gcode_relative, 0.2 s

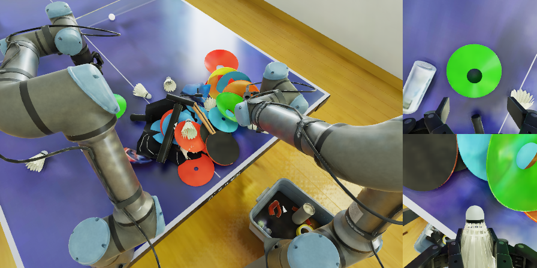R 516 -220 77, -1 0 -100, 100 -10 -1, 41. L 636 508 184, -1 -1 -100, 90 -43 -1, 88. Camera -102 -10 922, 55 4 -83, 7 -100 0

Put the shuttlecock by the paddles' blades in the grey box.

T1 G91 G1 X-0.8 Y-1.0 Z0.3 A0.1 B0.0 C-0.3 S41.4
